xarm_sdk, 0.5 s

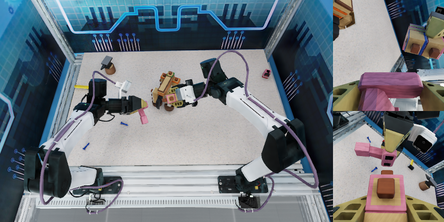R 278 -14 254, -1 92 -39, 79 25 56, 31. L 268 105 215, 16 -94 -31, -33 -35 88, 60. Camera -165 -2 933, 49 1 -87, -1 -100 -2
right.set_servo_cartesian([277.8, -13.8, 254.0, 125.0, -47.3, 153.7])
right.set_gripper_position(284)
left.set_servo_cartesian([267.6, 105.2, 214.6, 109.5, -21.5, 2.5])
left.set_gripper_position(552)

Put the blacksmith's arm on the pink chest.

right.set_servo_cartesian([277.8, -13.7, 254.2, 125.0, -47.2, 153.7])
right.set_gripper_position(159)
left.set_servo_cartesian([256.8, 69.9, 250.9, 102.3, -32.0, -1.2])
left.set_gripper_position(431)
